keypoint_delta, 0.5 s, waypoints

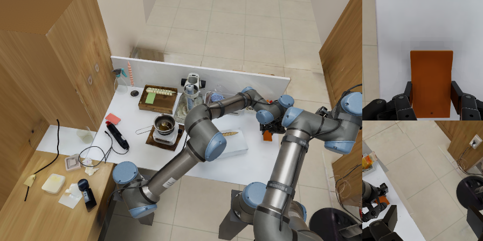R 642 850 567, 32 88 35, 73 0 -68, 88. L 523 1235 757, -1 100 0, -99 -1 11, 49. Camera 1265, 0 82 57, 100 0 0

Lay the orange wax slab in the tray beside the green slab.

R500500500 L500497500540500496461499505
